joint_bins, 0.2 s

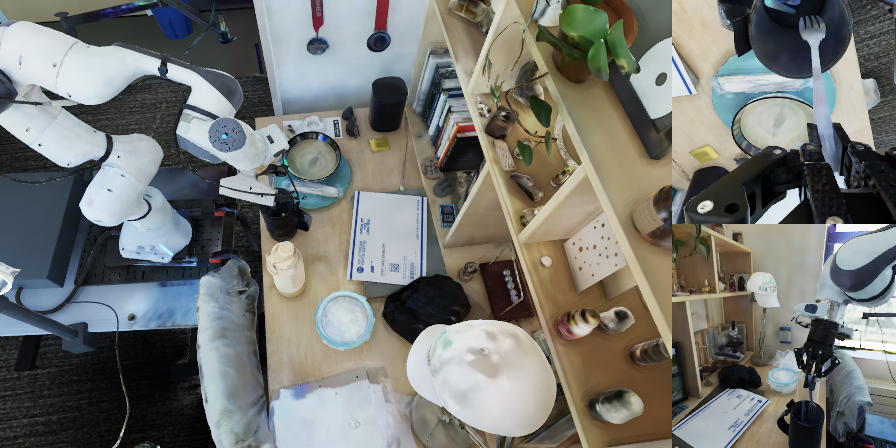R joints -25 -40 17 -157 37 116 -100, 357 36 293, 13 36 -92, -94 34 0, 14. Camera 474 -630 1266, 4 45 -89, 100 -9 0

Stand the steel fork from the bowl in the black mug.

130 134 128 122 131 138 123 1
